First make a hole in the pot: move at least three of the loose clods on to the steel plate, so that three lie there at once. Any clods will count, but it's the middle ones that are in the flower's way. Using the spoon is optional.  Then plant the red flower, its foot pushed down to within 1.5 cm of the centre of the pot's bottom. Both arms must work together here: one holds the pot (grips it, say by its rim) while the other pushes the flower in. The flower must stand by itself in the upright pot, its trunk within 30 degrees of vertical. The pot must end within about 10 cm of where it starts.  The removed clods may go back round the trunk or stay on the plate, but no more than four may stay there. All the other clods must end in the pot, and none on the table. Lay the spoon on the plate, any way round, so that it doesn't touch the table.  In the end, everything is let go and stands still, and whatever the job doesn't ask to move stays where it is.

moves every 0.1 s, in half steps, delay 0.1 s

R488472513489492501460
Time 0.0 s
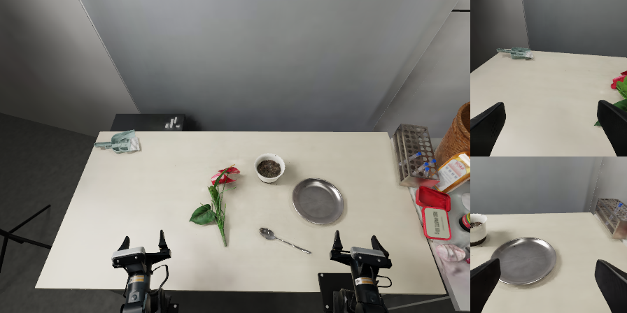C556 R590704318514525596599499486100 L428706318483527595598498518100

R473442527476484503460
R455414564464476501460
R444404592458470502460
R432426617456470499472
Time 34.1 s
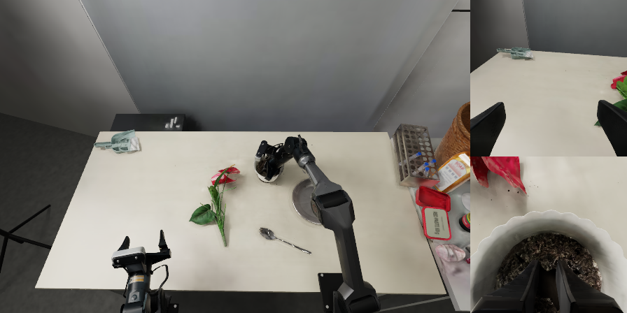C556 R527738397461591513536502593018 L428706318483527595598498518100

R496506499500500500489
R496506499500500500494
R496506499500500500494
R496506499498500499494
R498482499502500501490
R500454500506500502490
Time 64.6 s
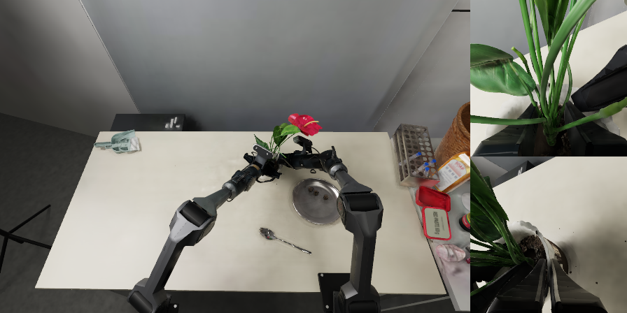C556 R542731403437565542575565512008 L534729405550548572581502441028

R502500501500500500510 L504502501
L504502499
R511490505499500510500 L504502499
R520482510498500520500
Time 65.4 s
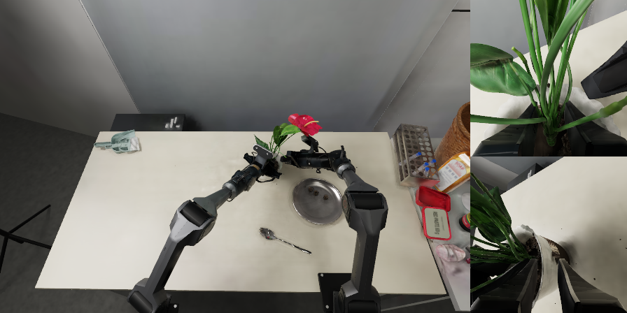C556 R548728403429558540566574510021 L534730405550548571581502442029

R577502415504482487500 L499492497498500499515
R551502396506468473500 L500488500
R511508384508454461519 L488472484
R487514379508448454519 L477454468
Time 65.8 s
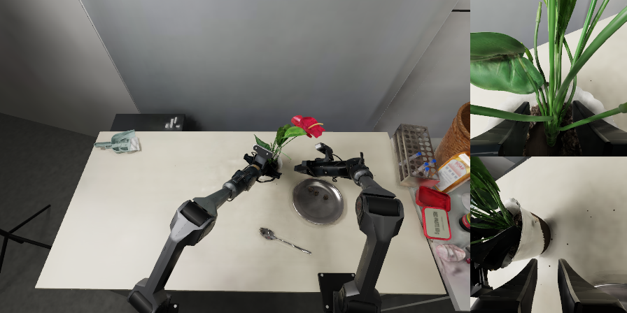C556 R559729390430563534570569516026 L534730405550550571582500442046

R477518378508444452508 L464438453
R473520379507444450500 L462426448
R475522384509446450500 L459416443508502496500
R478522387510446449500 L456412438508502496500
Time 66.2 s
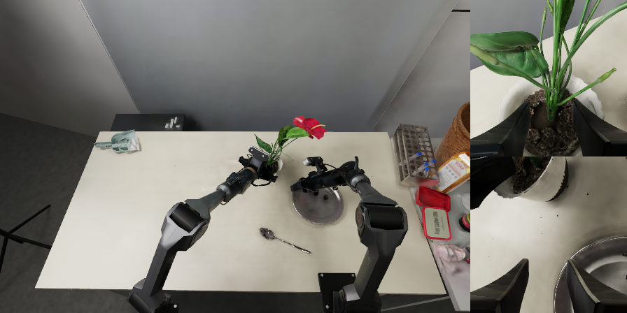C556 R554731370440579515576551541039 L528724397549552570582500442046

R480522389510446449500 L438398429508500496500
R482522390510448449500 L422386419508498496500
R481520392509450450500 L394382430510490495500
R483520392509450450500 L373386442510484495500
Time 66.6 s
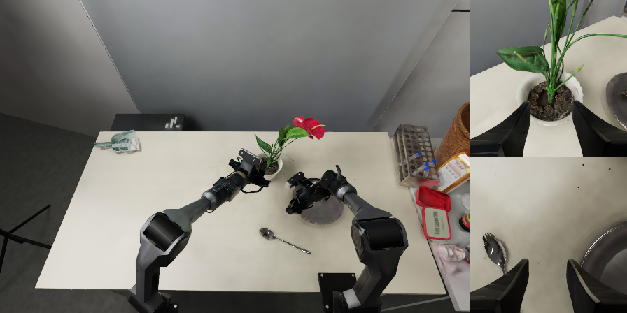C556 R548734350461592501569529567039 L519709384550550571582500442046

R484520395511450451500 L355400453509480497500
R484520397510450453500 L350410456508476496500
R486518410509456457500 L349422447508474496500
R488514423509462463500 L347432438508474496500
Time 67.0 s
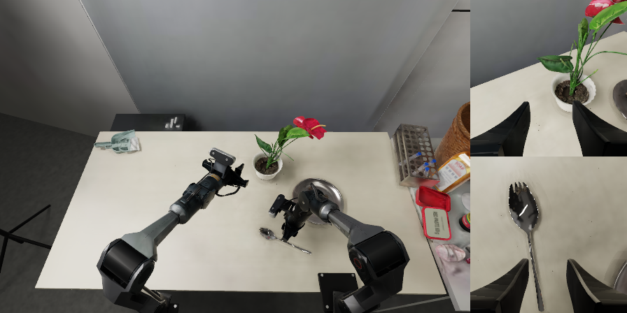C556 R544737331488599496550510586039 L496692376543546578588500452046

R497508457507478477500 L350446424508472496500
R503504482505492489500 L353456415507472498500
R507500498 L359472402509470499500
R509500499 L363482395509470499500
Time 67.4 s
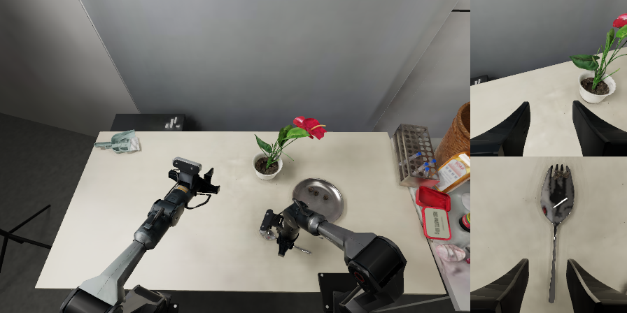C556 R542738323500600498539502592039 L471683364531542585594499466046

R509500499 L370502387509468499500
R507500498 L375516382509468499500
R506500500 L387540379511466499500
R506500500 L395556380510464501500
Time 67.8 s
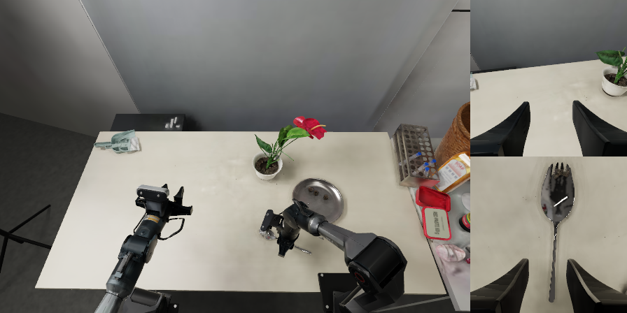C556 R542738323500600498540502592039 L450683344515537592599499484046

R506500500 L406578385511462499500
R506500500 L413590389513460500500
R506500500 L427602411510462501500
R504500499 L438604429508464502500
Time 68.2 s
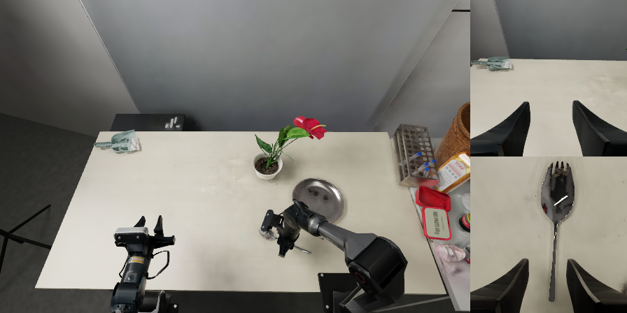C556 R542738323501600498539502592039 L434695325496530595600498505046

L464568460505478504500
L484532483504490501500
L497506497
hold
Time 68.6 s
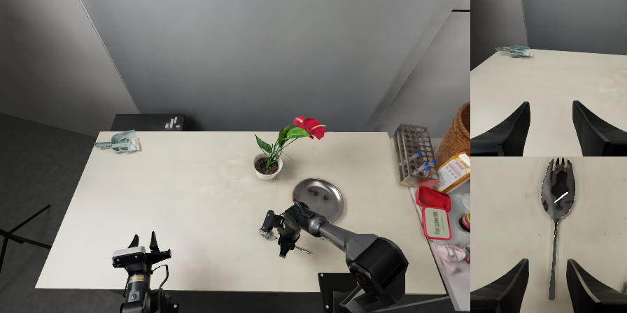C556 R543738323501600498539501592039 L428706318484528594598499517046

hold
hold
R490520514500502500490
R481540528500504500490
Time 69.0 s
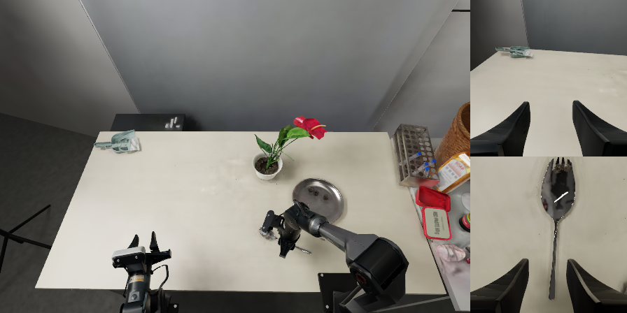C556 R543738323501600498539501592037 L428706318484528595598499517046

R482554526 L498496499
R483556520
R488548513
R493542508
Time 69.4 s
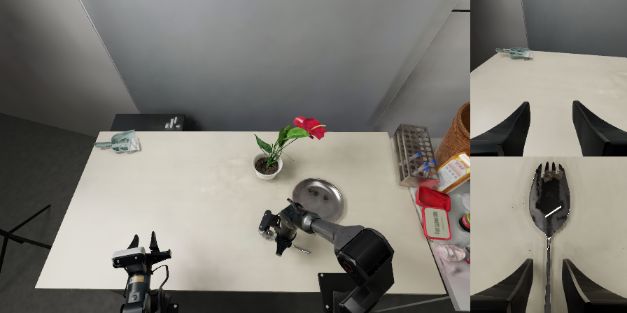C556 R541746326501600499541501591030 L428706318484527595598498517046

R497528501
R499518497
R499512496498500499470
R501510496498500499470
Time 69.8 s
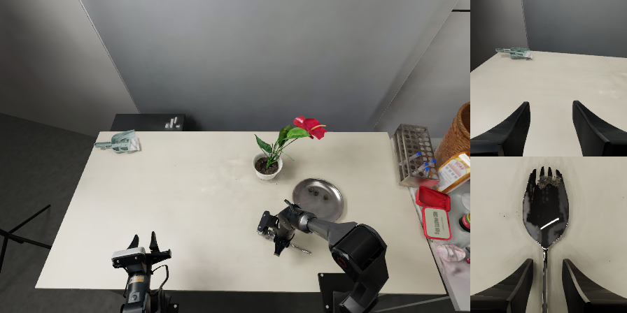C556 R540749327501600500541500591022 L428706318484527595598498517046

R501510496496500499486
R501508496
R501508496
R501508496
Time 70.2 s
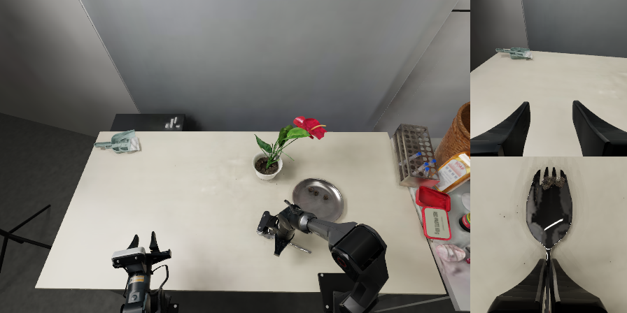C556 R540749327501600500540500591004 L428706318484527595598498517046

R501488496
R501468496
R506448502
R507430511
R514430521
R523434528
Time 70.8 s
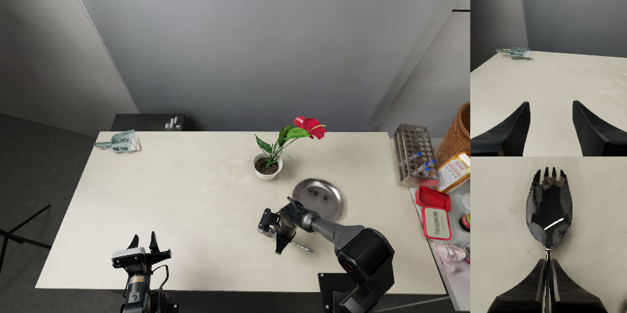C556 R541742327501600498541501591004 L428706318484527595598498517046

R519456520
R511474512
R502486507
R500490506
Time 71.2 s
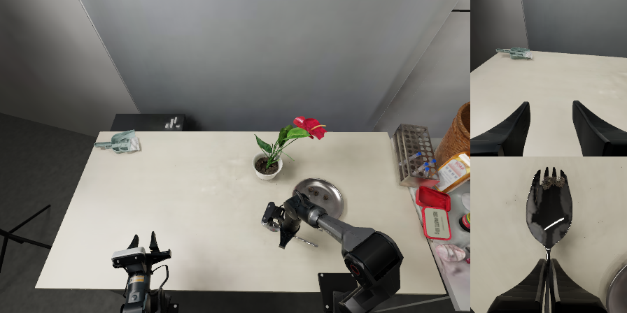C556 R543737329501600498542501591004 L428706318484527595598498517046

R500490506
R500490506
R500490506
R500490506
R500490506
R500490506
R500490506
R500490506
R501492504
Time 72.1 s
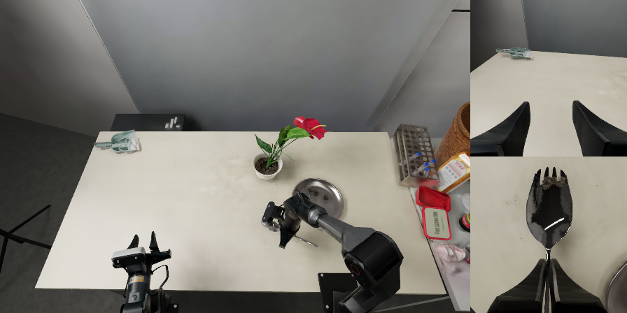C556 R543737330501600498541501591004 L428706318484527595598498517046

R501494503
hold
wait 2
R525498520501502498497
R551498539499504497497
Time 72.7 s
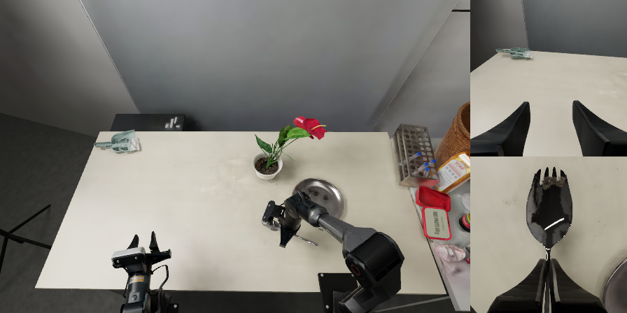C556 R544736330501600498541501591004 L428706318484527595598498517046

R583498563498504493497
R606500577495504490497
R619504583493504489497
R623506584491504489497
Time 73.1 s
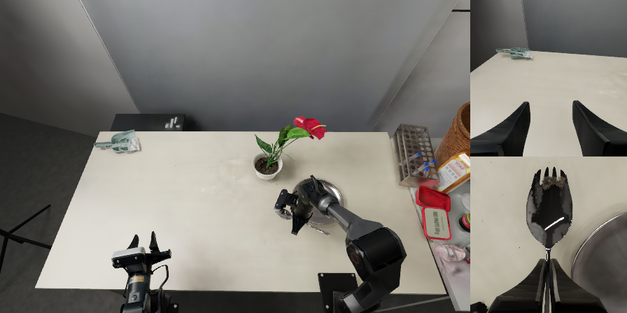C556 R557734342503600498545500590004 L428706318484527595598498517046

R619506581491504489497
R614508577491504489497
R585528556492502491497
R558548535494500494497
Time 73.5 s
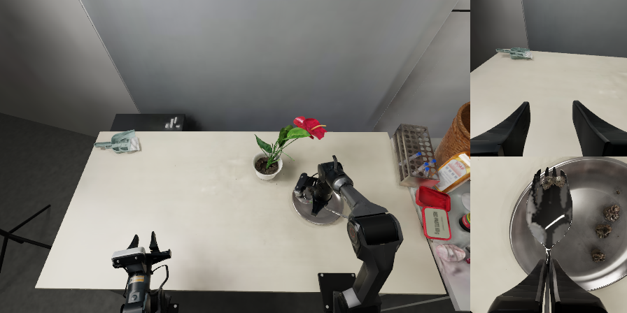C556 R577734356508600496548500588004 L428706318484527595598498517046

R527564513495500496497
R510568507
R503560505
R501554498
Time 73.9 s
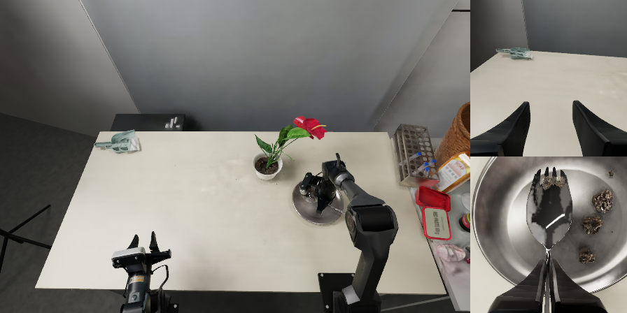C556 R582741359510599493548501588004 L428706318484527595598498517046

R501538496
R499526496
R500520494498500499519
R500518494498500499519
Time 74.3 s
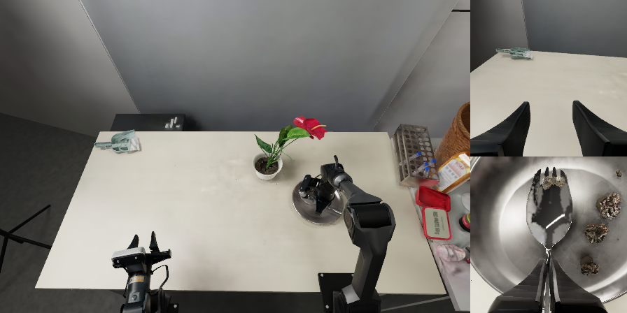C556 R582745360510599494547501588006 L428706318484527595598498517046

R500518494496500499512
R500516492
R499516491
R500516494
R500498494
R498478493
R498454487
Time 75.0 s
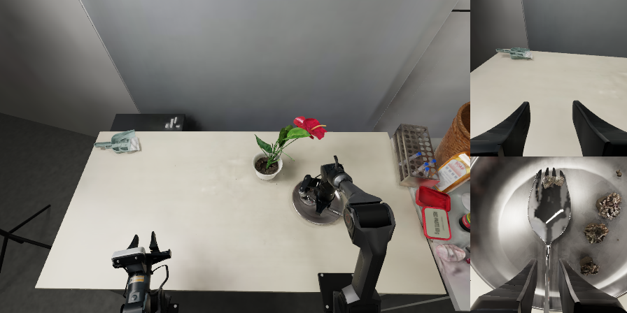C556 R582745360511599493547501588021 L428706318484527595598498517046

R499432483500500500500
R499424464504500501500
R500424446
R501442437502502501500
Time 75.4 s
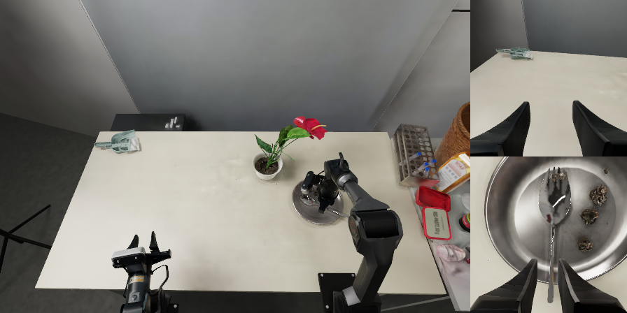C556 R582733357511599496547499588021 L428706318484527595598498517046

R501460437
R498482458
R499498475
R498506485
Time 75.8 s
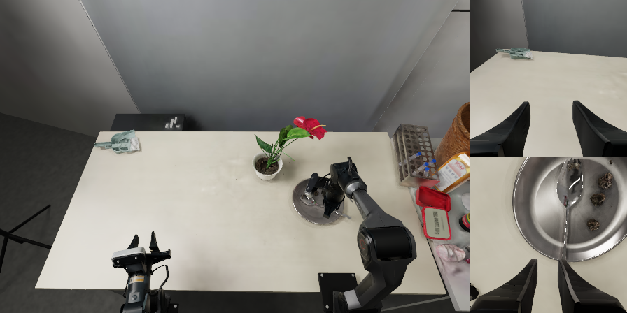C556 R582725350511599498547497588021 L428706318484527595598498517046

R498510487
R498508487
R497508489
R499508489
R499508489
R499508489
R497508489
R497508489
R499506491
R498506493
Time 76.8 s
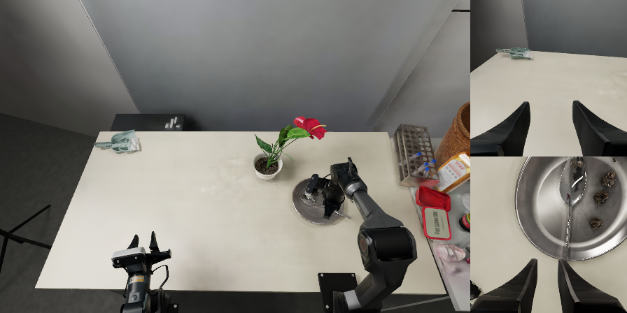C556 R583725349511599497547498588021 L428706318484527595598498517046

R498506493
R498506493
R498506493
R498506493
R498504493
R499504496
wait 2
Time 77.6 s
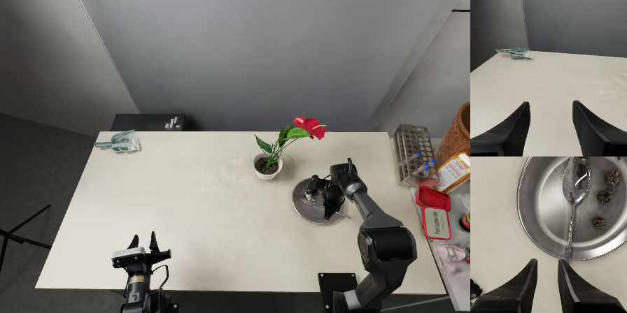C556 R583726349511599496547499588021 L428706318484527595598498517046

hold
hold
hold
hold
